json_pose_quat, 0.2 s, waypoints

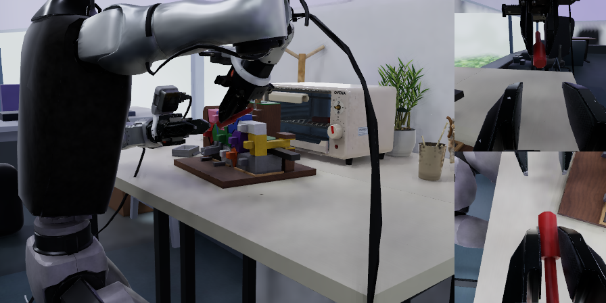R 221 -69 144, -12 59 -80, 98 21 1, 15. L 206 1 120, 21 -96 17, -98 -22 0, 33. Camera -232 -733 236, 55 81 -19, 83 -56 0
{"right": {"position": [0.221, -0.069, 0.144], "rotation": [0.242, -0.595, -0.739, -0.203], "gripper": 0.015}, "left": {"position": [0.206, 0.001, 0.120], "rotation": [0.477, 0.503, -0.405, 0.596], "gripper": 0.033}}

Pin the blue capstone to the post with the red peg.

{"right": {"rotation": [0.241, -0.596, -0.739, -0.203], "gripper": 0.000}, "left": {"position": [0.208, -0.006, 0.121], "rotation": [0.471, 0.500, -0.412, 0.599]}}
